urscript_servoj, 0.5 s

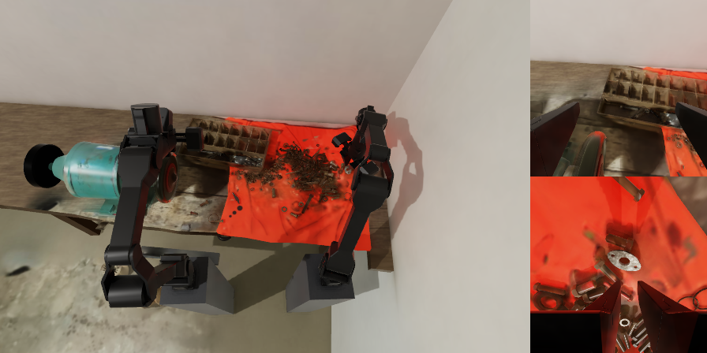R joints -17 120 95 -66 0 44, 374 -342 51, -3 1 -100, -87 -49 2, 15. L joints -1 70 75 -43 0 1, 355 225 291, 78 -2 -62, -3 -100 -1, 86. Camera -135 -14 924, 48 -2 -88, -3 -100 1
servoj([-0.2976, 2.0945, 1.6523, -1.1600, -0.0019, 0.7643]) # right
rq_move(210) # right
servoj([-0.0121, 1.2204, 1.3038, -0.7591, 0.0058, 0.0193]) # left
rq_move(0) # left

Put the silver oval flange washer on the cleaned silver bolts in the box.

servoj([-0.3160, 2.1364, 1.6867, -1.1534, -0.0062, 1.1757]) # right
rq_move(211) # right
